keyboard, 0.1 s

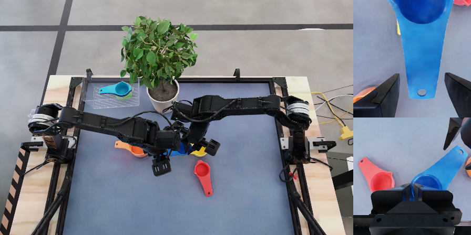R 49 922 282, -24 87 -43, -86 0 50, 4. L -45 913 274, 27 96 5, 28 -2 -96, 44. Camera 1027, 1 91 42, 100 -1 0

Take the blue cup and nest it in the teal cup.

R> x4 L> d1 f2 x44
